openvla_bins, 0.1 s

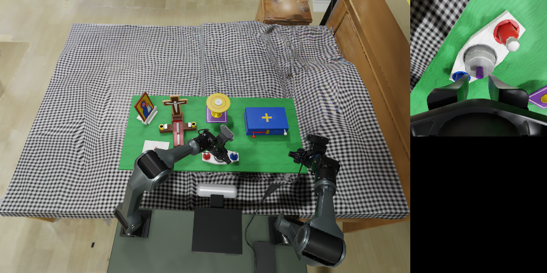R 408 84 970, 16 -3 99, -95 -29 14, 56. L 70 71 1096, 26 25 93, -62 -70 36, 29. Camera 1347, 2 -47 -88

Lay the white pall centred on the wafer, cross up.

128 128 128 128 128 128 168 128 128 128 128 128 128 88
